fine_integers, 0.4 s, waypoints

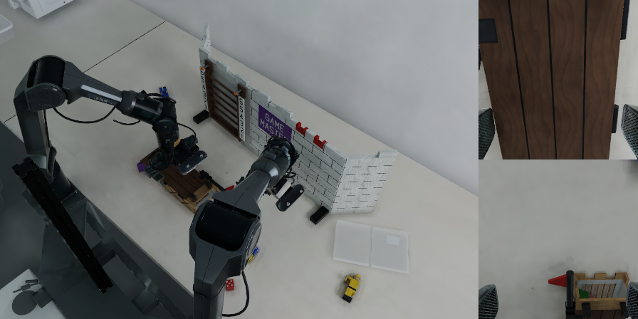R 327 -111 113, 0 34 -94, -100 -1 -1, 99. L 257 111 48, 0 1 -100, -100 -1 0, 98. Camera -108 -512 1010, 43 43 -79, 70 -71 -1
32715,-11095,11322,-20480,20204,3484,9870,25696,11057,4838,-22253,22031,137,9819

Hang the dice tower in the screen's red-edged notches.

32718,-11092,11310,-20475,20223,3474,9954,25639,11025,2451,-22261,22012,50,9919
